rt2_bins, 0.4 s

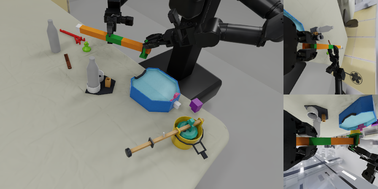R 402 -125 237, 64 77 -8, 8 5 100, 33. L 299 51 277, 40 -77 -50, -86 -51 9, 20. Camera 989 687 865, -52 -46 -72, -75 65 13

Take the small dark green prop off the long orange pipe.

0 128 128 128 128 128 128 255 122 140 128 128 128 128 255
